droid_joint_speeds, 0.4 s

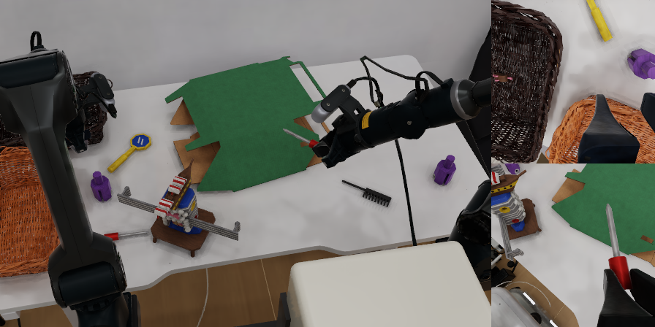R joints 40 74 -24 3 3 -7, 227 -112 236, 46 43 -77, 68 -73 0, 16. L joints 8 116 -75 -2 40 80, 414 360 152, 19 2 -98, -94 -28 -19, 39. Camera -399 157 989, 63 -12 -77, -19 -98 0

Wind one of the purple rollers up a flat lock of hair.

[0.00, 0.00, 0.00, 0.00, 0.00, 0.00, 1.00, -0.04, 0.07, 0.03, 0.00, 0.07, 0.31, 0.60]
